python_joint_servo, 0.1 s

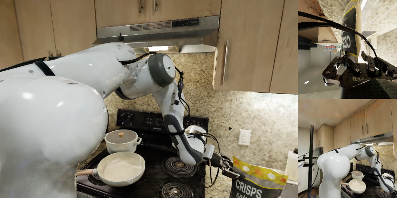R joints 7 71 -24 -83 -82 138 152, 676 -309 147, 25 -89 -39, 97 26 3, 59. Camera -89 -262 640, 84 50 -21, 51 -86 0
arm.servo_j([0.127, 1.231, -0.416, -1.446, -1.437, 2.404, 2.655])
arm.gripper.move(0.059)

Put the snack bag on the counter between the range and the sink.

arm.servo_j([0.132, 1.261, -0.417, -1.444, -1.442, 2.388, 2.658])
